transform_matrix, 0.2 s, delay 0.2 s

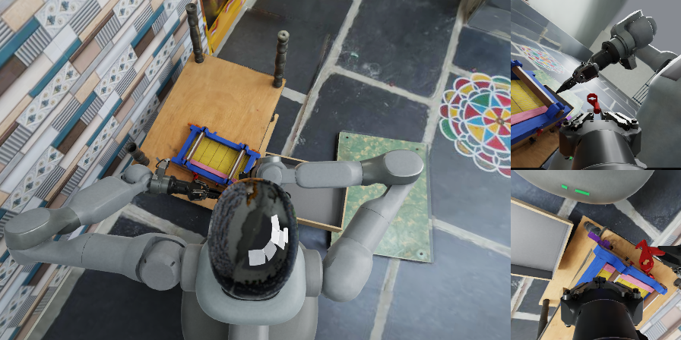R 353 66 434, 28 35 -90, -29 92 26, 0. L 258 129 481, -5 -98 -20, -79 -8 61, 13. Camera -41 0 1533, 36 2 -93, 9 -100 2
right matrix: -0.915 -0.291 0.280 0.353 -0.186 0.919 0.347 0.066 -0.359 0.265 -0.895 0.434; gripper: 0.000
left matrix: 0.612 -0.789 -0.054 0.258 -0.188 -0.079 -0.979 0.129 0.768 0.609 -0.197 0.481; gripper: 0.013

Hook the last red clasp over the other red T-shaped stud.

right matrix: -0.918 -0.286 0.274 0.352 -0.185 0.921 0.342 0.065 -0.350 0.263 -0.899 0.427
left matrix: 0.748 -0.652 0.124 0.240 0.061 -0.119 -0.991 0.130 0.661 0.749 -0.049 0.465; gripper: 0.000
